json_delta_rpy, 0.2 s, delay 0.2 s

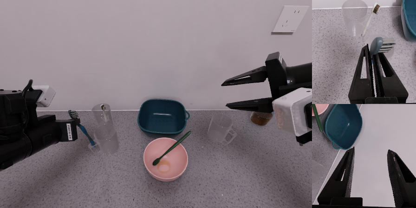R 338 -121 335, 50 67 -55, 38 40 83, 41. L 388 261 206, 86 -14 -50, -11 -99 10, 6. Camera 114 36 495, 77 -1 -64, -1 -100 0

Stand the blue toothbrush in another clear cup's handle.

{"left": {"position": {"x": 0.3, "y": -0.1, "z": -5.4}, "grip": 0.00}}
